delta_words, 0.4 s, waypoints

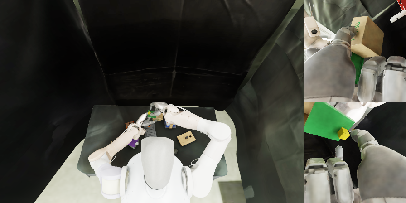R -17 1070 619, -57 82 0, -1 -1 -100, 34, tips -47 -75 200, -44 -116 198, -22 -78 97, -3 -80 91, 16 -85 80. L 18 1155 615, 99 8 13, -13 -1 99, 52, tips -50 67 198, -49 132 199, -25 78 97, -3 80 93, 15 86 83. Camera 1352, -1 83 56, 100 1 0

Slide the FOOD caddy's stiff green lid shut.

R left 14 down 20 open 5t499501500i499498500 L down 1 close 45t500500500i500500500r500500500
